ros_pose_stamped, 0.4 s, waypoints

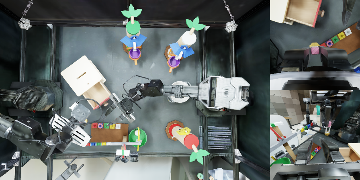R -100 100 185, -64 77 -1, 77 64 -1, 24. L -97 200 220, 20 -12 -97, -57 -82 -2, 13. Camera 2 -3 852, 6 -3 -100, 0 -100 3
right_pose: {position: {x: -0.1005, y: 0.1003, z: 0.1848}, orientation: {x: -0.306, y: -0.643, z: -0.295, w: 0.637}}
right_gripper: {position: 0.0236}
left_pose: {position: {x: -0.0966, y: 0.1998, z: 0.2197}, orientation: {x: 0.948, y: -0.297, z: 0.112, w: 0.027}}
left_gripper: {position: 0.0132}

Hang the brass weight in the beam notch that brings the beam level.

right_pose: {position: {x: -0.1020, y: 0.1028, z: 0.1907}, orientation: {x: -0.304, y: -0.642, z: -0.294, w: 0.640}}
right_gripper: {position: 0.0245}
left_pose: {position: {x: -0.1667, y: 0.2190, z: 0.2476}, orientation: {x: 0.794, y: -0.590, z: 0.105, w: 0.104}}
left_gripper: {position: 0.0000}
